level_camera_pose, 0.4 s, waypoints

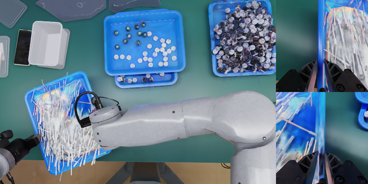R -177 743 -12, -32 94 14, 90 26 35, 12. L -397 742 -102, 15 94 32, 90 -26 35, 14. Camera 851, -4 100 9, 100 4 0
R456686247468594514590526535012 L401686224515594532590474535014

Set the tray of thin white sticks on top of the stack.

R492683260469594517593526525000 L435683244519594530593474524000
